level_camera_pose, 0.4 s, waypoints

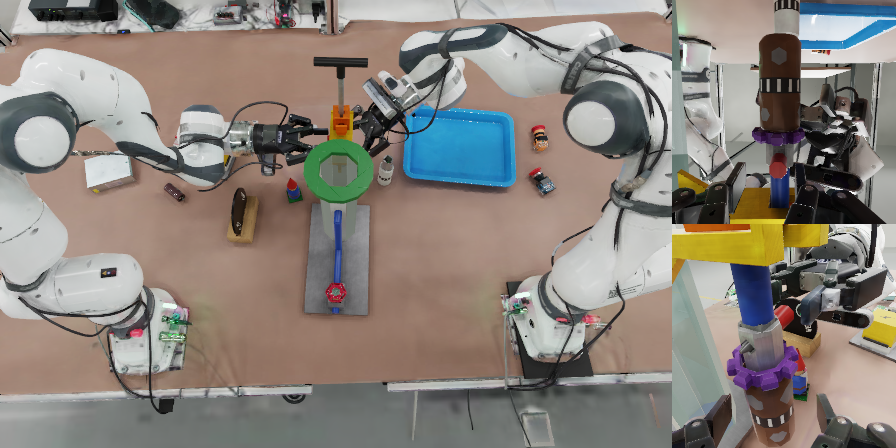R 9 946 591, -76 46 -46, -50 2 87, 70. L -45 878 574, 100 1 -2, 2 0 100, 41. Camera 1120, -2 93 37, 100 2 0
R502737398424546454450502587070 L489720393600501498502500600041

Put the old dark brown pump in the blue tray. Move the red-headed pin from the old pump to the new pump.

R500739395422547458452500588070 L492721395600499498502501600040
